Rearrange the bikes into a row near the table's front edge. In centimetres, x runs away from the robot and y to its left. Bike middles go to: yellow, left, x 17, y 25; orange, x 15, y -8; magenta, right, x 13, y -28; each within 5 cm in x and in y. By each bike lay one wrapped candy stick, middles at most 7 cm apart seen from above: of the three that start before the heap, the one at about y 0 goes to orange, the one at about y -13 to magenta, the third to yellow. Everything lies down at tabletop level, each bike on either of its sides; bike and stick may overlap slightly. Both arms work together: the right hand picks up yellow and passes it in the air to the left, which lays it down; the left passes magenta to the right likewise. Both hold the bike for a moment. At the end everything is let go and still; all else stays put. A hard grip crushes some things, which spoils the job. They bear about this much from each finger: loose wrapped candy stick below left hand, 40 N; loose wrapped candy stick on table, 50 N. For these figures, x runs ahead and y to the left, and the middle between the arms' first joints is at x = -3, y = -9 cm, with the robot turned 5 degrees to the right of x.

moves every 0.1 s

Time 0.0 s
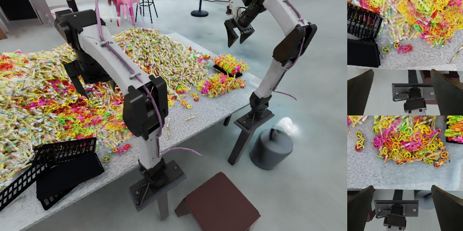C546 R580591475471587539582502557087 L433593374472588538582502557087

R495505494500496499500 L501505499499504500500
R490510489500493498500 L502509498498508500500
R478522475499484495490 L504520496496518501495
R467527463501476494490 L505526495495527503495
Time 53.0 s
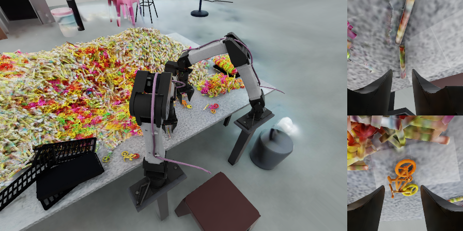C546 R516664442497600505588500547054 L493666386498599515599500512030

R499511499 L500503502504500500500
R499508499 L500501502503500500500
R499508499 L500501502
R498509499 L500503504503500500500
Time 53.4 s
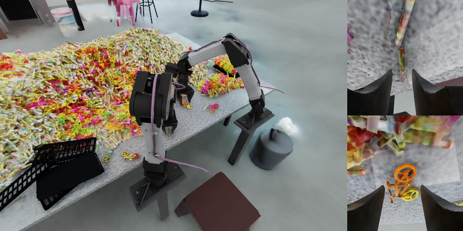C546 R516667442497600505588500547054 L494668386499599516599499512030

R498510499 L500505503
R499508499 L500503502
R499505499
R498502499
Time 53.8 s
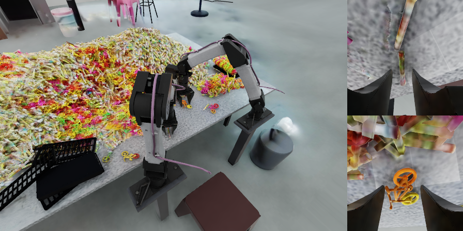C546 R516669441498600505588500547054 L494669387499598517599499512030

R498502499
R498502499
R498502499
R497501499
R497501499
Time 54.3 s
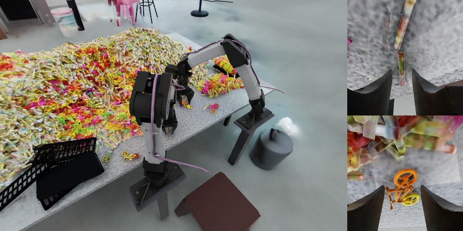C546 R516669442497600505588500547054 L494669387499598518599499512029

R498501499
hold
hold
hold
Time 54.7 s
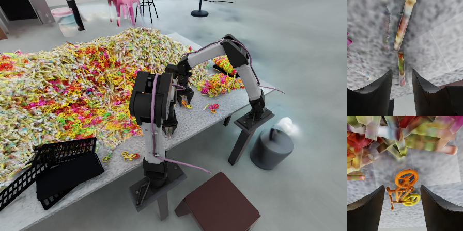C546 R516669442496600505588501547054 L494669387499598518599499512029

hold
hold
R500501499499500500494 L500500500500500500494
R500500499500500500494 L500500500500500500494
R500500500500500500488 L500500500500500500488
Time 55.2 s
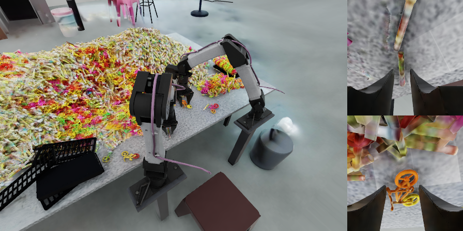C546 R516669442497600505588501547049 L494669387499598518599499512024

R500500500500500500488 L500500500500500500488
R500500500500500500488 L500500500500500500489
R500500500500500500488 L500500500500500500492
R500500500500500500488 L500500500500500500494
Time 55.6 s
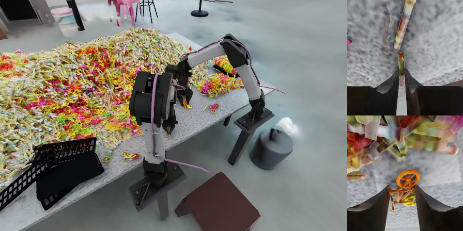C546 R516669441496600505588501547037 L494669387499598518599499512008

R500500500500500500494
R500500500500500500494
R500500500500500500494
R500500500500500500504
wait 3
R500493500 L500493500
R500487500 L500487500
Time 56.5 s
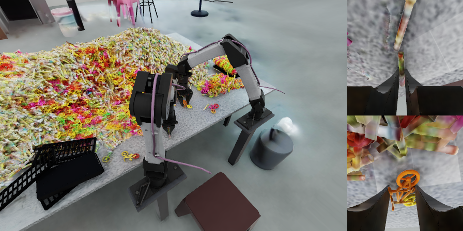C546 R516669441497600505588501547037 L494669386499599517599499512008

R499467500 L500467500
R497448500 L500448505
R487442481502506505500 L485442507507489499500
R482445459503512508500 L470446501509478499500
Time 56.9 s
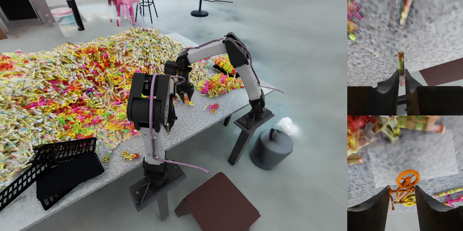C546 R518661438503600503590496544037 L491657383498599512599500516008

R481455437503518508500 L453464487506468499500
R479463424504522508500 L447477481504463500500
R481481430504524507500 L444487476503462500500
R484495440504524505500 L445493467500461500500
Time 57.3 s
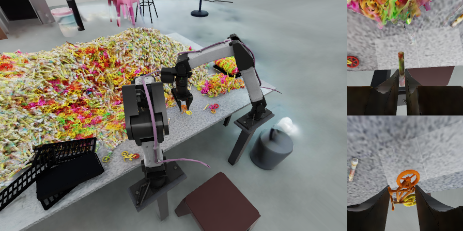C546 R513656414501600504595498531037 L473651376494599512584499554008

R489511466504519504500 L445494465499462500500
R491526487503514504500 L446493466499462500500
R497526500503509501500 L453508470499468500500
R502520504503505498500 L460523474499473501500
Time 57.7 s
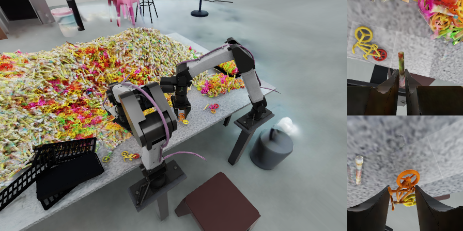C546 R510663407498600504598501519037 L455652367490599508555499584008

R502511504503503499500 L476536482499484500500
R500507504503502501500 L490542486497492499500
R500504504503501501500 L499532490497498499500
R500502504503501500500 L500520492
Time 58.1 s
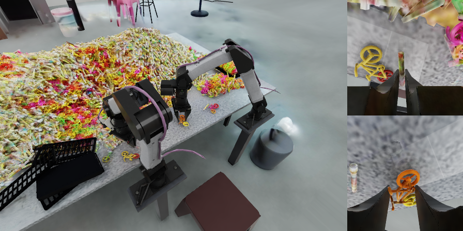C546 R511666407499600504598501517037 L452665364490599506547499588008

R500500504503501500500 L498511494
R499500504503501500500 L497508495
R499500504503501500524 L498506494
R499500504503500500524 L498504495
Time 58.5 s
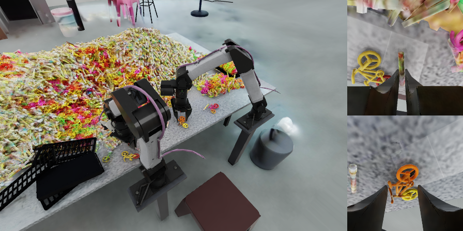C546 R511666407499600504599500517045 L452667364490599506547499588008

R499499504503500500515 L498502495
R499499504503500501500 L498501495
R499491504503500501500 L497501496499499500512
R500483504503500500500 L497501496499499500512
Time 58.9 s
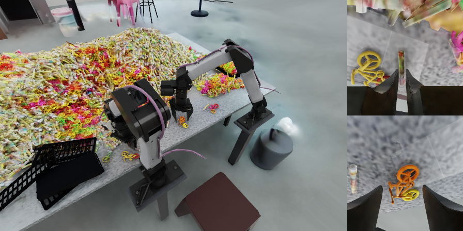C546 R511667407500600504599500517061 L452668363490599506547500588015

R499461504504502501500 L497501496499499501509
R492439504504504503500 L497500497
R463443502504516506494 L498491497
R440456498505528508494 L498482497
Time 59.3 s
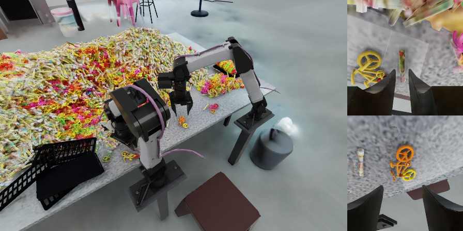C546 R507653407502600505600497509057 L453668362492600504547500588019

R439492497505531506488 L498459499
R454524495505529501488 L493436506504499506500
R476528496504520500488 L486427514513499519530
R488517498504512501488 L486431513517499528530
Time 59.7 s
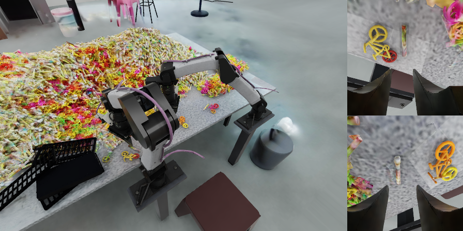C546 R495659406504600506599497485042 L454654362490599504547501588032

R493501500504506503488 L490449506514499525527
R498497501503502502492 L490464502510497520511
R500497500503501501500 L491479500505496513506
R500496500503500501500 L493486499503497508500
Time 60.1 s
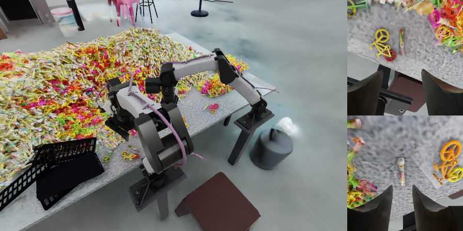C546 R493661406503600506598498480029 L453642363470594517547500588059

R499495500503500501500 L493490499502497505500
R499495500503500501500 L494491499501498504500
R499495500503500501500 L495491500502498504500
R499495500503500501500 L495491500502499504500
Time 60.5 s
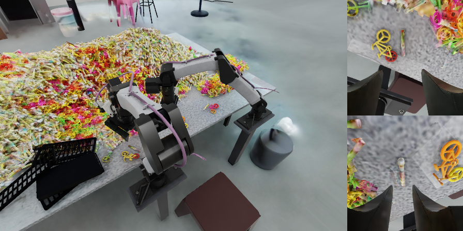C546 R493661406503600506598498480029 L452642363469594516547500589059

R499495500503500501500 L495491500502499504500
R499495500503500501500 L495491500502499504500
R499495500503499501500 L495491500502499504500
R499495500 L495491500502499504500
